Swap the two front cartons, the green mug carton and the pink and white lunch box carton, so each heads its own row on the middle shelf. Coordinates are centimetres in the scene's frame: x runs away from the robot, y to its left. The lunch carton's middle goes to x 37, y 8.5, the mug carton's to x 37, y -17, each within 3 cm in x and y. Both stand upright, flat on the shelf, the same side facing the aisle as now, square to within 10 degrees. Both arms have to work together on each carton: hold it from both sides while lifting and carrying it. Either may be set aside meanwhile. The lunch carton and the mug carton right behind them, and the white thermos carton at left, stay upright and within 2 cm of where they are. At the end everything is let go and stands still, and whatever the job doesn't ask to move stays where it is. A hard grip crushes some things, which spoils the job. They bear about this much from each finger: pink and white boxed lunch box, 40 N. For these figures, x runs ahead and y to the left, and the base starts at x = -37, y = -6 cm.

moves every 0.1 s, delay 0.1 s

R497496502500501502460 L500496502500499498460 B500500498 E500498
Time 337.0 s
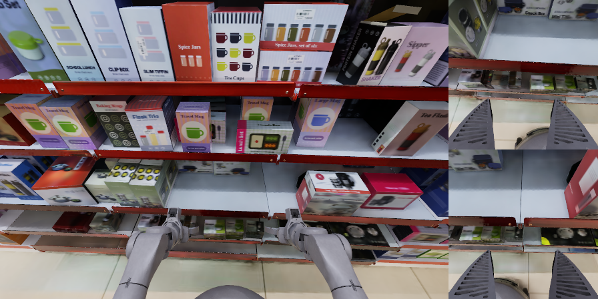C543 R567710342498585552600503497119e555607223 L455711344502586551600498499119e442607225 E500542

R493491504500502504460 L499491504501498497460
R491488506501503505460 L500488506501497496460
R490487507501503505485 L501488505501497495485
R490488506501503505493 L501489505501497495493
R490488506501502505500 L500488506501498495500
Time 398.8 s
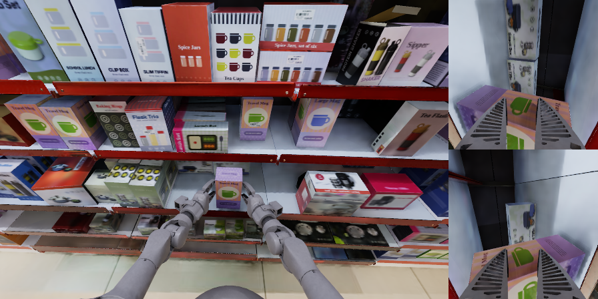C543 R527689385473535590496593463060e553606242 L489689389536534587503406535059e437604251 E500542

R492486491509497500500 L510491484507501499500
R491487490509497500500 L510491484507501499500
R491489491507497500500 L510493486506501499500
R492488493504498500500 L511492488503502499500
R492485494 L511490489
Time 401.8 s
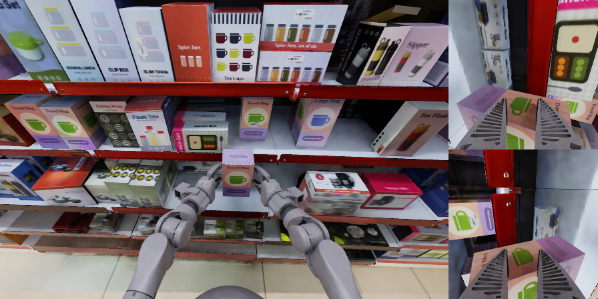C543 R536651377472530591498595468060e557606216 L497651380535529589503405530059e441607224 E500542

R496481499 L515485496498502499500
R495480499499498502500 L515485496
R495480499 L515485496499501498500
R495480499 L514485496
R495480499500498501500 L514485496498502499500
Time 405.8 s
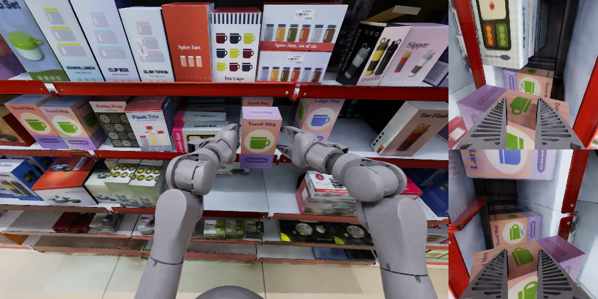C543 R554603380473535590498593463060e567608227 L515602383534534587502407536059e453608237 E500542

R493492511 L512496509
R492494513 L511498511
R491494515500498502500 L510498512
R491493515501498502500e515498516 L510498512e496498518
R491493515501498502500e518498514 L511498513e495497518
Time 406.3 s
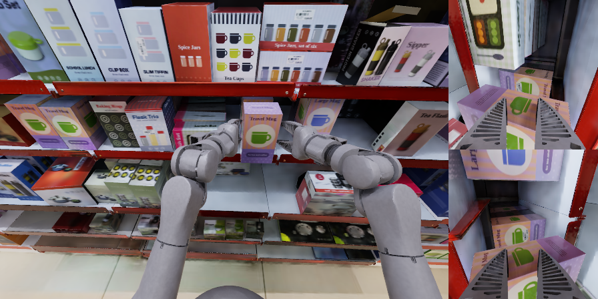C543 R555602386473535590498593463060e572608233 L517601389535535587502407536059e454607244 E500542

R492494515 L511498513
R492494515 L511498512
R491494515501497501500 L511498512
R491493510501497501500e513497511 L510498508
R490493510501498501500e514497510 L509497508
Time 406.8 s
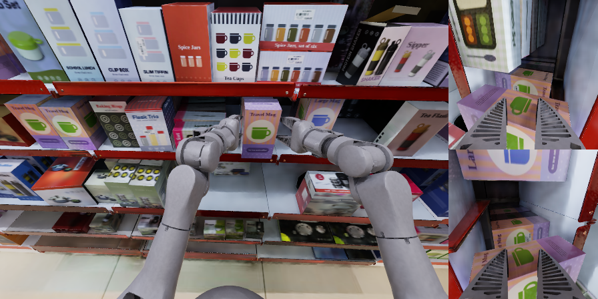C543 R556602393472535589498593463060e577607240 L518601396535535587502407536059e453606252 E500542

R491495513 L511498510e496496515
R492494515 L512498512e495495517
R492494515501497502500 L511498513
R491494514501497502500e509496514 L510498512
R491494514501497501500e510495514 L510498512
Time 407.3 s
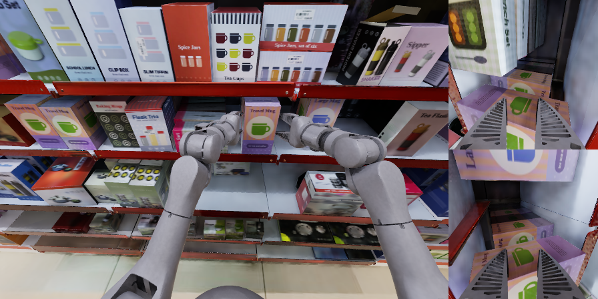C543 R557602401472535589497593462060e581605246 L518601403535535587502407536059e453604259 E500542

R492494515 L511498512
R492494515 L512498513
R491494510 L511498508
R490495508 L510499506
R490498509e507497507 L510502507e495496510
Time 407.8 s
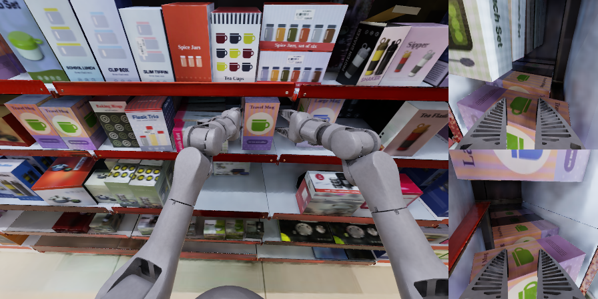C543 R558602406472536589498593462060e583604251 L519601409535535587502407536059e453602263 E500542

R490502506e508497503 L510506504e494497507
R491505502 L510508500
R490506500 L509510497
R490507499 L509510496
R490507498 L509511496
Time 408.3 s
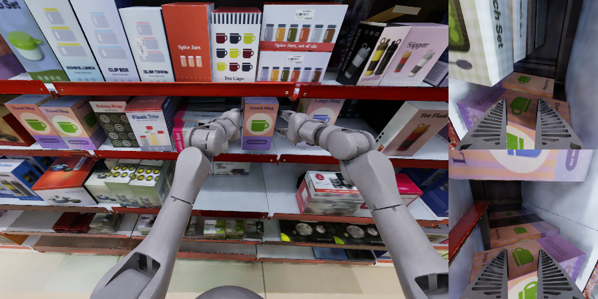C543 R558605409472535589498593463060e585603252 L519604412535534587502407536059e451601265 E500542

R490506498 L510510496
R490505499 L510509496
R490504499 L510508496
R490504499 L510507496
R490503498 L510507495
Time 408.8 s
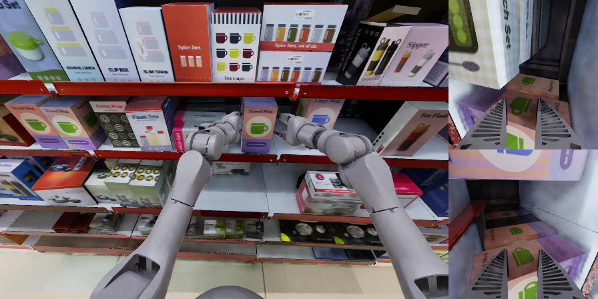C543 R558608409472535589497593463060e585603252 L519608412535534587501407536059e451602265 E500542

R490503498 L510506495
R490503499 L510506495
R490502499 L510506496
R491501499 L510505496
R490501498 L510504495
